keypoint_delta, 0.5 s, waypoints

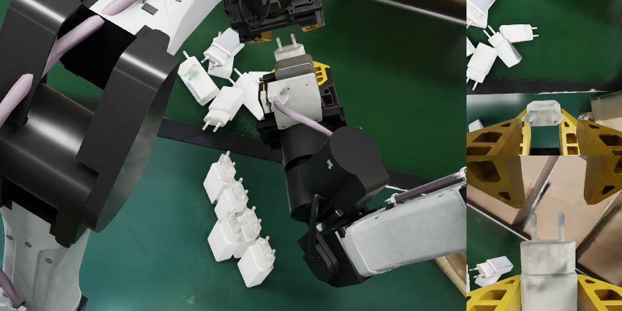R 226 519 513, -10 -7 99, 85 -53 5, 34. L 194 461 530, 51 79 35, 84 -55 2, 38. Camera 704, 22 79 57, 96 -27 0

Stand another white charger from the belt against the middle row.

R499500500529483501472519498 L506515490492499518492497514
